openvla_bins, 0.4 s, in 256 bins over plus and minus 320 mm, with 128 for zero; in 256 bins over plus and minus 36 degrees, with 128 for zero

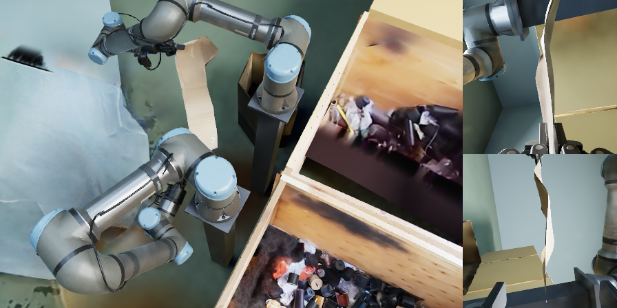R -160 28 1557, 38 -89 26, 4 -27 -96, 87. L -211 -454 1708, 98 14 -16, 12 28 95, 9. Camera 2197, 0 -43 -90

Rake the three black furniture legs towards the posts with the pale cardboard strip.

131 121 130 130 126 127 144 128 128 128 128 128 128 0
